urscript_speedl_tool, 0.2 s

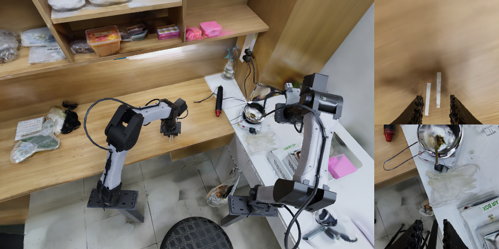R 371 595 431, 1 89 47, 100 3 -6, 20. L -60 895 515, 1 100 2, 100 -1 -2, 26. Camera 917, 2 84 55, 100 -3 0

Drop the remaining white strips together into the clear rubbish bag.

speedl(in_tool([0.000, 0.000, 0.000, 0.00, 0.00, 0.00]), a=5) # right
rq_move(201) # right
speedl(in_tool([-0.012, -0.005, 0.030, 0.04, -0.08, 0.00]), a=5) # left
rq_move(185) # left
